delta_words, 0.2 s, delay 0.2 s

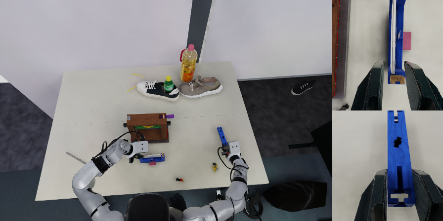R 321 995 326, -16 50 85, 98 -2 19, 22. L -107 917 252, 50 86 6, 9 1 -100, 21. Camera 1035, 0 88 47, 100 -1 0

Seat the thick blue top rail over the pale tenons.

R left 2 up 7 away 1 tipleft 1 close 22 L right 0 tipaway 0 open 1
